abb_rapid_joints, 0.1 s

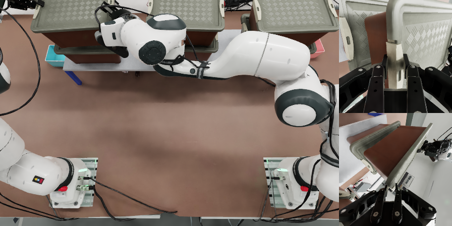R joints 41 49 35 -55 -91 141 -46, 552 254 466, 79 49 -36, 0 60 80, 26. L joints -20 20 51 -85 -56 74 26, 593 537 454, 0 -73 -69, 2 -69 73, 27. Camera -43 32 1036, 32 2 -95, 0 -100 -3
T_ROB_R: MoveAbsJ [40.6,48.7,34.9,-54.7,-91.1,141.4,-46.5], vmax, fine, tool0;
T_ROB_R: g_MoveTo 26.1;
T_ROB_L: MoveAbsJ [-19.9,19.5,50.7,-85.5,-56.4,74.3,25.9], vmax, fine, tool0;
T_ROB_L: g_MoveTo 26.8;

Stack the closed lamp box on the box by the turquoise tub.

T_ROB_R: MoveAbsJ [42.0,52.2,36.0,-49.8,-88.8,141.3,-50.5], vmax, fine, tool0;
T_ROB_R: g_MoveTo 0.3;
T_ROB_L: MoveAbsJ [-16.2,22.9,49.6,-81.5,-59.3,70.8,27.5], vmax, fine, tool0;
T_ROB_L: g_MoveTo 0.1;
